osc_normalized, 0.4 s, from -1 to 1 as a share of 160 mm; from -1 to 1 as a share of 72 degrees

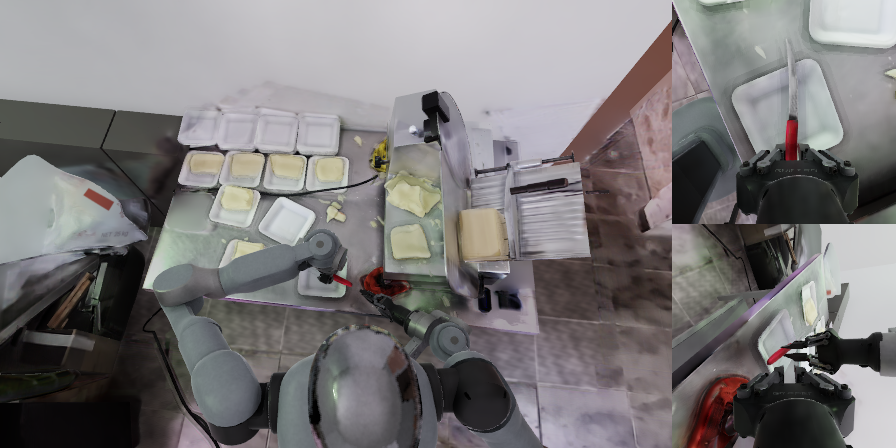R 275 -61 121, 58 64 -50, 34 37 87, 15. L 354 24 53, 6 -7 -100, 86 -50 9, 18. Camera -3 30 1306, 39 -2 -92, -6 -100 -1

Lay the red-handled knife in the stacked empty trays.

[0.000, 0.000, 0.000, 0.000, 0.000, 0.000, 0.68, -0.002, 0.003, -0.006, 0.000, 0.001, 0.002, 0.88]
